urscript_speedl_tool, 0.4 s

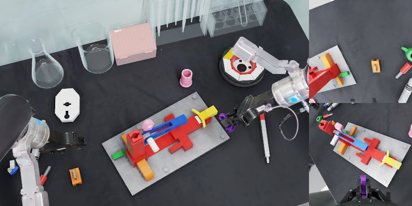R 167 940 413, -69 72 -8, 38 45 80, 10. L -190 956 353, 30 94 17, -94 32 -11, 36. Camera 1089, 0 90 44, 100 0 0

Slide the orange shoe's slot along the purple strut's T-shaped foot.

speedl(in_tool([0.016, -0.027, -0.005, 0.42, 0.40, 0.00]), a=5) # right
rq_move(255) # right
speedl(in_tool([0.066, 0.063, 0.140, -0.74, 0.21, -0.33]), a=5) # left
rq_move(121) # left
